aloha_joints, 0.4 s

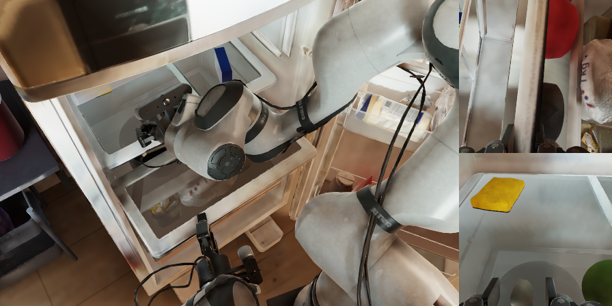R joints -66 46 82 -149 -152 136 115, 523 -28 19, 81 24 -53, 29 -96 1, 47. L joints 10 -92 -131 -155 9 177 -59, 292 -71 -119, 97 -12 -22, -23 -14 -96, 23. Camera -104 8 808, 51 -18 -84, -34 -94 0
[0.178, -1.597, -2.292, -2.710, 0.160, 3.095, -1.031, 0.26, -1.158, 0.803, 1.423, -2.596, -2.650, 2.379, 2.011, 0.53]

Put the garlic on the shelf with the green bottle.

[0.279, -1.573, -2.269, -2.678, 0.162, 3.070, -0.987, 0.00, -1.288, 0.757, 1.507, -2.618, -2.626, 2.548, 1.963, 0.56]
